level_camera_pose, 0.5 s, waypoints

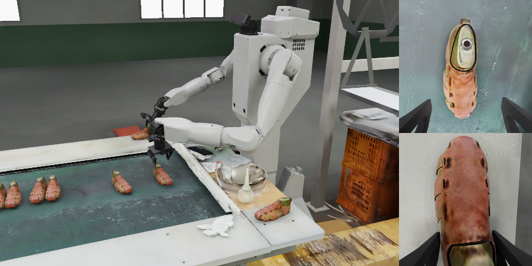R -332 826 2287, -48 87 -12, -44 -12 89, 53. L -197 793 1755, 0 96 27, 84 -15 52, 74. Camera 865, 0 34 94, 100 0 0
R417706822452587488456488589053 L451698689500596527584485552074

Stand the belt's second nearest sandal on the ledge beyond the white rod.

R413705822449585489458487590012 L447702690501597526582485555075
